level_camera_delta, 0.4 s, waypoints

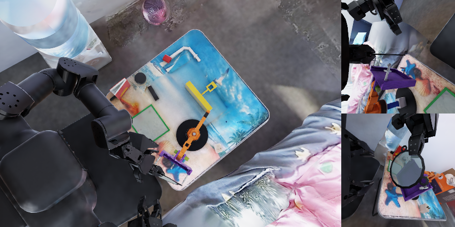R -87 1348 -189, -6 49 87, 72 62 -31, 59. L -44 1266 -78, 59 68 -44, 44 19 88, 3. Camera 1497, 0 99 12, 100 0 0

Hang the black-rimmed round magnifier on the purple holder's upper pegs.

R500500500500500500501 L502510498507504493497
